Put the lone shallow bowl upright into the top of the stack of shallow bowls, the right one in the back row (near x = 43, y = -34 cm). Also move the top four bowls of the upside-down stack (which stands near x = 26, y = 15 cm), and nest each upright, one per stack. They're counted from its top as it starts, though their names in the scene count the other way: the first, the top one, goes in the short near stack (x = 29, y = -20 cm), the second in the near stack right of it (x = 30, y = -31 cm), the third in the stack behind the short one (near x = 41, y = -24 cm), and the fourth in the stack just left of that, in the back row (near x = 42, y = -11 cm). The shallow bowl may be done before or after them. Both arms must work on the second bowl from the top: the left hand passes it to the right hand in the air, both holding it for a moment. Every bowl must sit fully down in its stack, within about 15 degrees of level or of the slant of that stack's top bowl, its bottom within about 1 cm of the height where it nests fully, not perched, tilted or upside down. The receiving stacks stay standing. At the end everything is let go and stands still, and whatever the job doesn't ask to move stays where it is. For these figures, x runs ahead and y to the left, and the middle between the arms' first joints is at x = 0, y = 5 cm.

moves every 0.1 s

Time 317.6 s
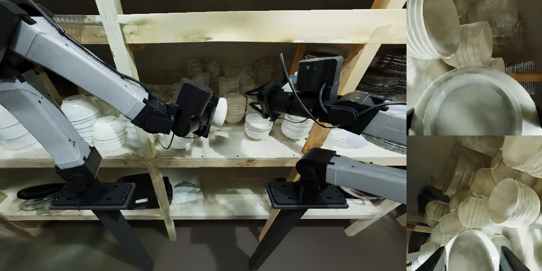C538 R543552366447523582546589504039 L514564368543525587521404517087

R489497491497496512500 L511489494499500486490
R491498492497496510500 L509490495499500489490
R493498493498497510500 L509487495499500488490
R492497492498496510500 L510486494500501487490
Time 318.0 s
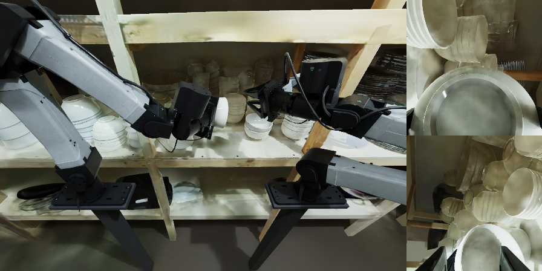C538 R541550364443519580536593503039 L516564367545522587512402519086

R491498492498496510500 L510487494500501487490
R491497492498496510500 L510489494500501488490
R492498493498496509500 L510489495499501489490
R495500495498497506500 L509489496500500491490
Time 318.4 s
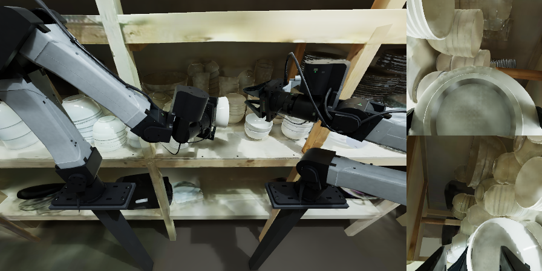C538 R539549363440514578527596503039 L517564366547518586503402519086

R496502496498498503500 L508488497500500493490
R497503497499498502500 L507488497500500495490
R497502497 L506488498500500495490
R498503497 L506487498501500496490
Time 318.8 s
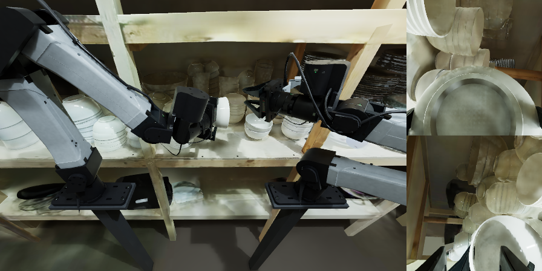C538 R539549362439514578526597503039 L517565365548518586502402520086

R498502498 L506487498501500496490
R498502498 L506487498501500496490
R498503498 L506487498501500496490
R498503498 L506487498501500496490
R498503498 L506487498501500496490
R498503498 L505487499501500496490
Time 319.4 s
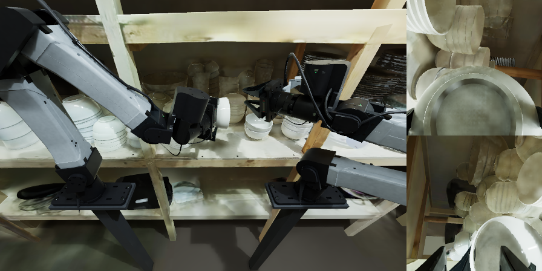C538 R539549362439514578526597503039 L517565365548518586502402520086

R498503498 L505487500501499496490
R498502498 L504487501501499496490
R498503498 L504487501501499496490
R498502498 L504487502501499496490
R498502498 L504487502501499496490
R498502498 L504487502501499496490
R498502498 L504488502501499496490
R498502498 L504487502501499496490
R498502498 L503488502501499496490
R498502498 L503489502501499496490
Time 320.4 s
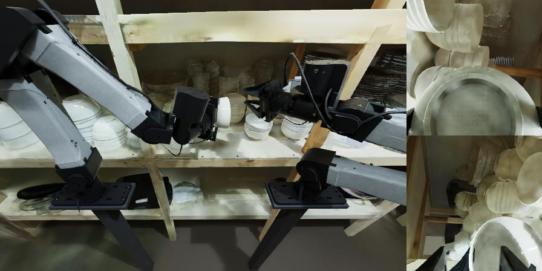C538 R539549362439514578525597503039 L518564364549518586501402520086

R498503498 L503489502501499497490
R498502498 L503490502501499497490
R498501499 L503490502501499497490
L503490502501499497490
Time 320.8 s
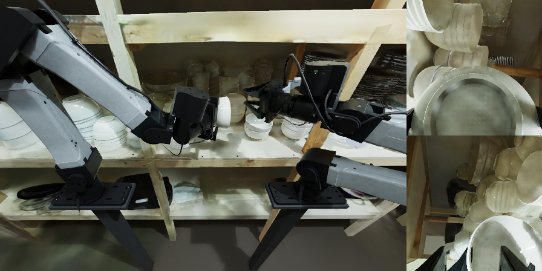C538 R539549362438514578525597503039 L518564364549517586501402520086

L503490502501499497490
L503490502501499497490
L503490502
R499502499 L503490501
R499502499 L502492501
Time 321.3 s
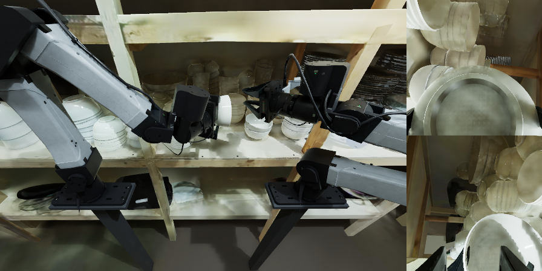C538 R539549362438514577525597503039 L519563365549516586499402519086

L501495501
L500497501
L500497501
R490501506 L500499500500500500490
R482501512499500501500 L499502500
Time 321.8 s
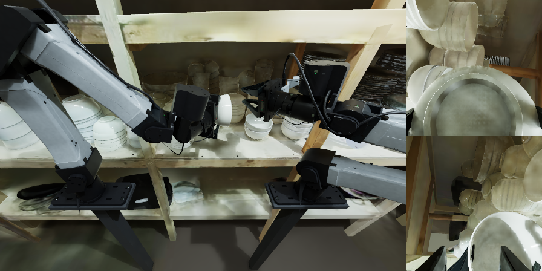C538 R536547362436510576522597505039 L519562365549516586499402519086

R480507515497501499500 L499503499500500501490
R484512514496503498500 L499503499
R488507511498504499500 L498504499
R491506509499504499500 L498504499
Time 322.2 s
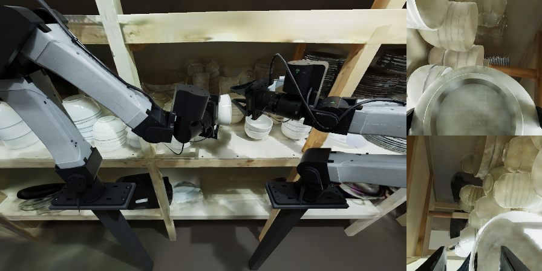C538 R529549365435512575522597504039 L519562365549516586498402519086

R493506508499504499500 L498504500
R497506507499504499500 L498504500
R498506505498504498500 L498504499
R497506504499504498500 L498504499
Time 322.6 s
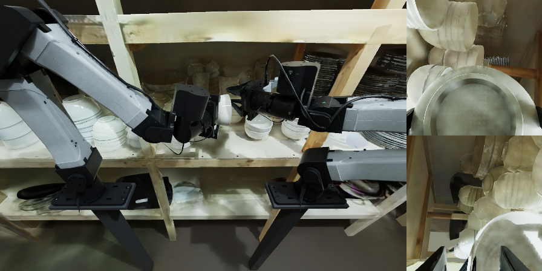C538 R527550366436512575522597503039 L519562365549516586498402519086

R495504504499503499500 L499504499
R497503504500504499500 L498504500
R499503504499504499500 L498504499
R499503504500503499500 L498504499
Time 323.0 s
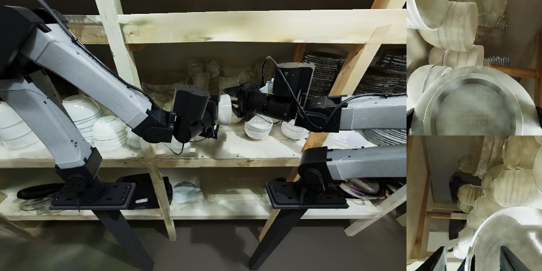C538 R525550366436512576522597503039 L519562365549516586498402519086

R501502504500503499500 L498504499
R501503504500503499500 L498504500
R502503503499503499500 L498504500
R502503503499503498500 L498504499
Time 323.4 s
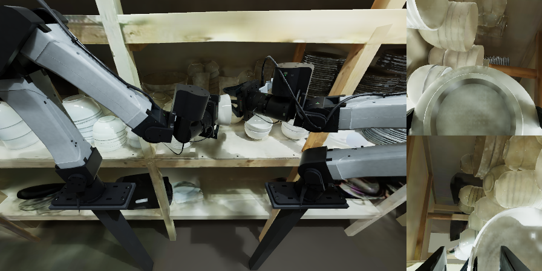C538 R524550366436512576521598503039 L519562365549516586498402519086

R502503503499502498500 L499504499
R502503504 L499504500
R502503503 L498504500
R502503503 L498504500
R502503503 L498504500
R502503503 L498504500
R502503503 L498504500
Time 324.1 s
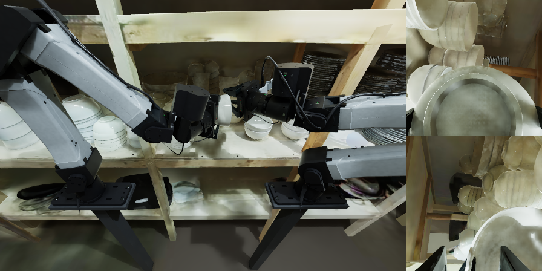C538 R524550366436513576522597502039 L519562365549516586498402519086

R502502503 L498504500
R502500503 L498503500
R501499503 L498504500
R501498502 L499503500
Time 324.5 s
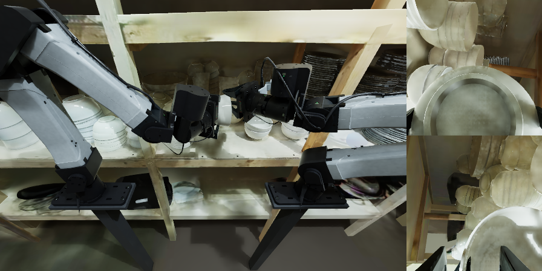C538 R524551366437514576523597502039 L519562365549516586498402519086

R501498502 L498503500
R501497502 L499503500
R501497502 L499503500
R501497502 L498503500
R501497502 L498503500
R501497502 L499503500
R501497502 L499503500
R501497501 L498504500
R501497501 L499503500
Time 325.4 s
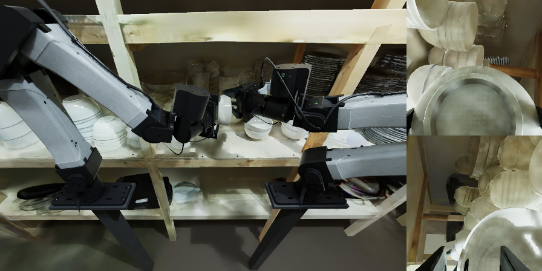C538 R524552366437514576524597501039 L519562365549516586498402519086

R501497501 L498504500
R500497501 L498503500
R500493500501500501460 L499503500
R500489500501500501460 L498503500
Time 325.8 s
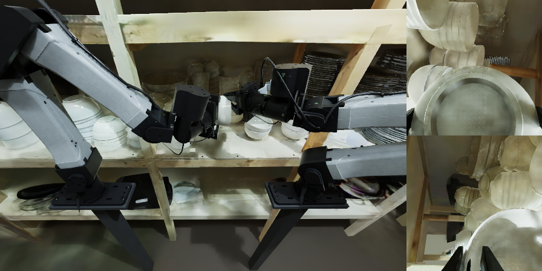C538 R524551367437514576524597502012 L519563365549516586499402519086

R500490500501500501486 L499503500
R500491501500501501491
R500491501500501502491
R500491501500501502491
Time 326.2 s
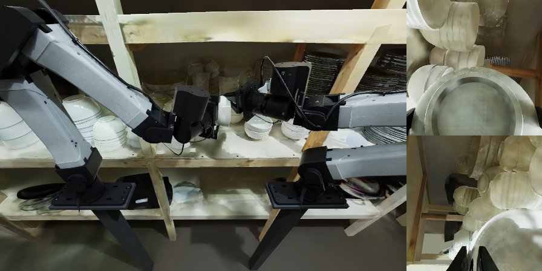C538 R524551367437515576525597502009 L519563365549516586498402520086

R501491501 L499502500
R501491501 L499502500
R500492501 L499502500
R500492501500501503491 L499502499
R501492501 L499502499
R500492501 L499502500
R500492501500501503491 L499502500
R501492501500501503491 L499502500
R501492501 L499502500
R500492500500501503491 L499502499
R500492501500501503491 L499502499
R501492501500501503491 L499502499
R501492501500501503491 L499502500
R500492501500501503491 L499502500
R500492501500501503491 L499502500
R501492501500501503491 L499502499
R501492501500501503491 L499502499
R500492500500501503491 L499502500
R500492501500501503491 L499502500
R501492501500501503491 L499502500
R501492501500501503491 L499502500
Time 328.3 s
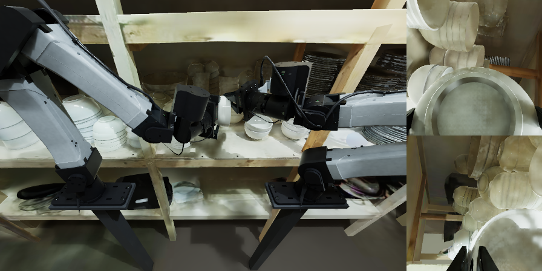C538 R524551367437515576526597502009 L519563365549516586498402520086

R501492501500501503491 L499502499500500502514
R501492501500501503491 L499502500500500502512
R500492501500501503491 L499502500500500502510
R500488500501501504491
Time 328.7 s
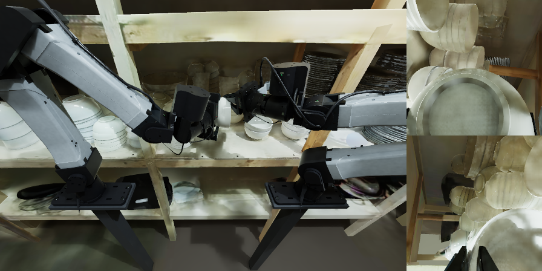C538 R525552367438517576527596501009 L518563365548516586499402519097

R500487500502501504491
R500486500502500505491 L500502499
R509482501503500503491 L492506499
R517478500505499500491 L483511499
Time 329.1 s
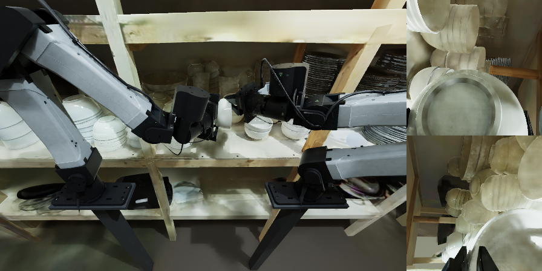C538 R527555368440521577531595498009 L517564365548516586500402519097

R517478501510498495491 L480513500499500509500
R511471501516497493491 L483511502498500516500
R507476502519496488491 L485507502498500519500
R507480502519497484491 L488502504499500518500
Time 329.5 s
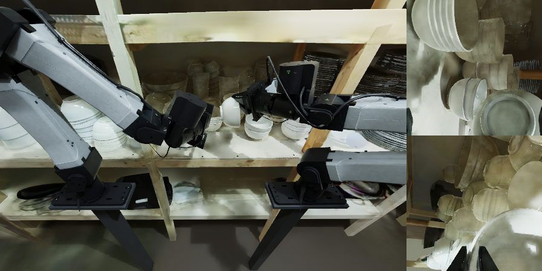C538 R532553369443520580541591507009 L510571363543530585523405521097

R507482502520497482491 L490495506499499517500
R508483502520498481491 L490493507499499517500
R510483503521499481491 L489492507499498516500
R511485503521499481491 L488492507499498516500
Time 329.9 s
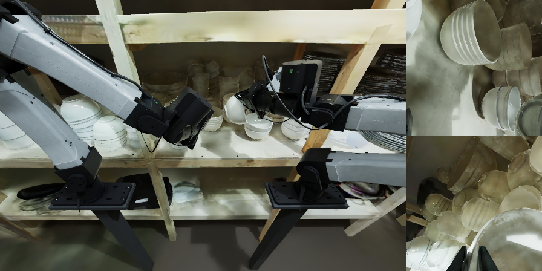C538 R535552371446517582558579522009 L505574364533543584548416524097

R512488504520500480491 L488492507499498517500
R511492504520501479491 L487492508500498517500
R511495504519501478491 L487492508500498517500
R512498504518501478491 L486494508500497519500
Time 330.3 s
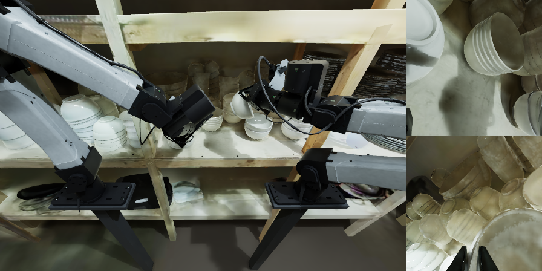C538 R539551373450513585572560533009 L499575364521552583568431525097

R513497504518502478491 L486496508499497520500
R512495503519501478491 L486498508499497520500
R512493503519501478491 L484499508499498520500
R512493503519501477491 L484498508499498520500
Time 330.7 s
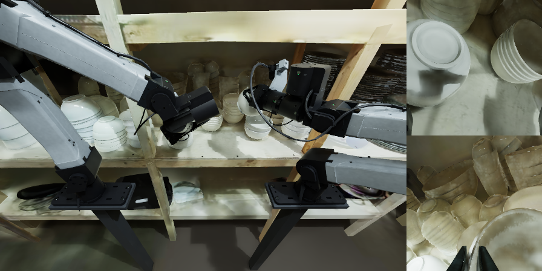C538 R543552374454510588584537539009 L493576365506558581584453528097

R511491503519501477491 L485499510499497521500
R510490502519501478491 L487500511500497521500
R510490503519501478491 L489502514500497521500
R510490504518501477491 L491503516500497521500
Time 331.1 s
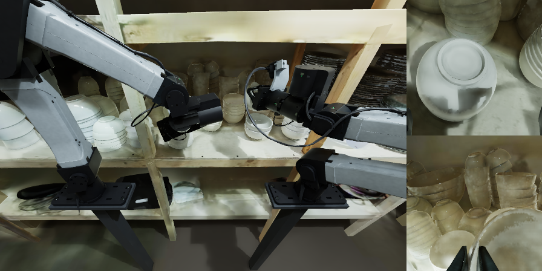C538 R547550376458505591591512541009 L488578367489560579593477530097

R510492505517501477491 L493505519500497520500
R508493505515500479491 L495506519500497518500
R504495503512499482491 L496505517500498515500
R502499503508498486491 L498501512501498509500
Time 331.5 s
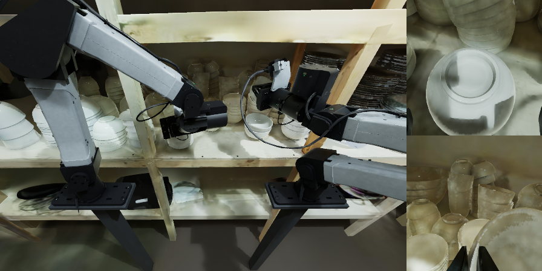C538 R552549379463502593592489537009 L486581371477558578595496531097

R501502502506498489491 L500497508501499504500
R502503502505499492491 L500495506
R501503502504499493491 L500495506
R502501503504499494491 L500496505
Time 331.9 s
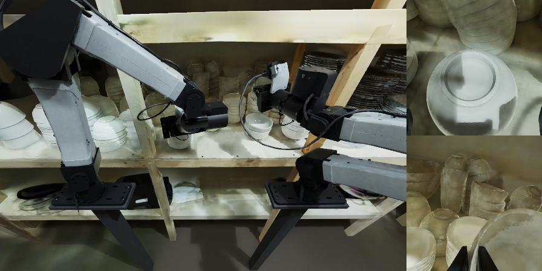C538 R554550381465503594592480535009 L486582371476558578595499530097

R502501503504499494491 L500496505
R500500501504498496491 L500496505
R498499499503497497491 L500496505
R497498498503497499491 L500496505
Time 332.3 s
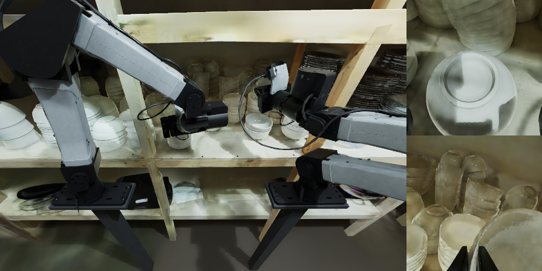C538 R555551382466503594591476533009 L486581372476558578595499531097

R496497498503497499491 L500497504
R496497498503497500491 L500498503
R496496498503497500491
R496496497503498500491
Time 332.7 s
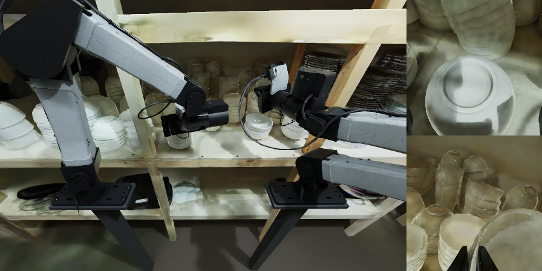C538 R555551382466503594591476534009 L486580373475557578595499531097

R497496498503498500491
R497496498503498500491
R497497498503498500491
R497496498503498500491
R497497498502498500491
R497496498502498500491
R497496498503498500491
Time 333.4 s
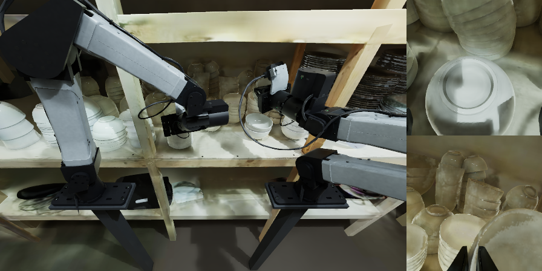C538 R555552382466503594591476534009 L486580373475557578595499532097

R497496498503498500491
R497496498503498500491
R497496498502498500491
R497496498502498500491
R497496498503498500491
R497496498503498500491
R497496498503498500491
R497496498503498500491
R497496498502498500491
R497497498502498500491
R497496498503498500491
R497496498503498500491
R494488510506496496491 L498502503
R491480523510495492491 L496504506
R490481522509494491491 L495505506
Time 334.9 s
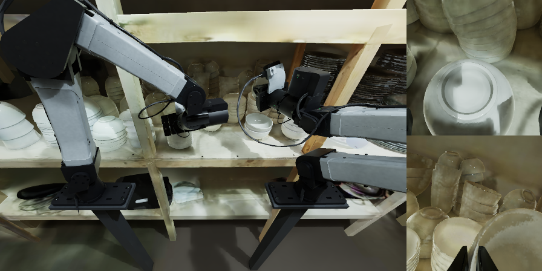C538 R554553387466504594590472533009 L486580374474557578594497533097

R491480525509494489491 L493507506
R494477530510494488491 L490509506499501504500
R496472538511495488491 L487511506499502505500
R495475540510495487491 L487511507499502505500
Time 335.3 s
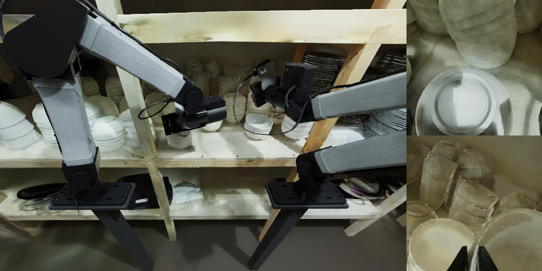C538 R555554399466507594585460534009 L485582377474556579594495534097

R494478540509494489491 L487511505498502505500
R494477542509494490491 L488509504498502504500
R493477528509494494491 L491507501498502504500
R494485526506494494491 L492506498498502504500
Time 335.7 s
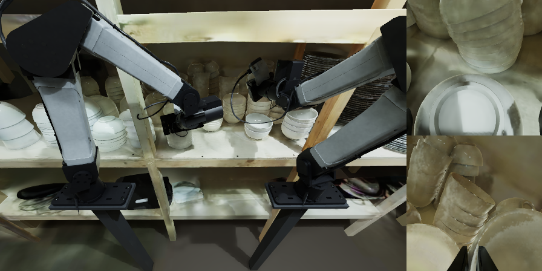C538 R555555411465510593581453535009 L483584380474556578594497534097

R496490529503495493491 L494506497498502503500
R498490528503496494491 L494507497499502502500
R500493527499497493491 L494508497499502502500
R502496527495498491491 L493508497498502503500
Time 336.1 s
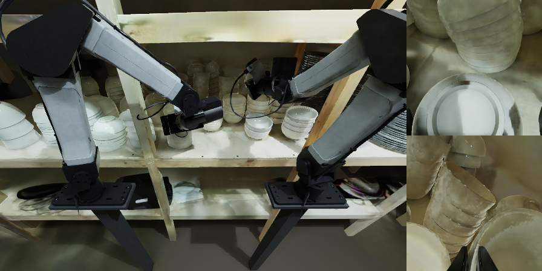C538 R556558420465518592577449539009 L483584380474556579594497533097

R501492512492499491491 L493508498498501503500
R500489494491501492491 L493508498498501502500
R501488479491502495491 L493509497
R503489473492504497491 L493511497498502503500
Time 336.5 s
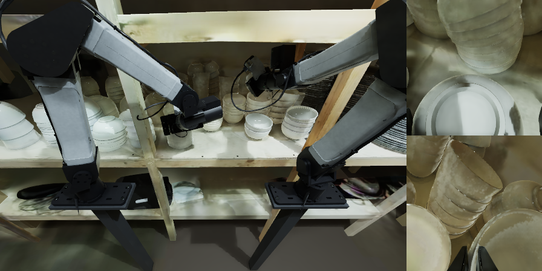C538 R558559417469536588573449546009 L483585380474556579594496533097

R501488476494504499491 L493511497498502503500
R499488480495503501491 L493511497498501503500
R500489487497504503491 L493511496498501503500
R500488494498504504491 L493512496498501503500
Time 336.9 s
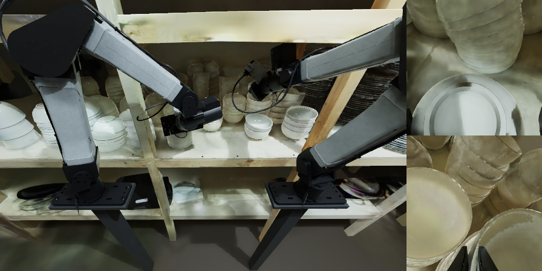C538 R559564409474550583573454551009 L483585381475556579594496533097

R500486497499504505491 L493512497498501503500
R499487499500504505491 L493512497498501503500
R497480503503503505491 L493511497498501504500
R498483504502503505491 L492511496498501504500
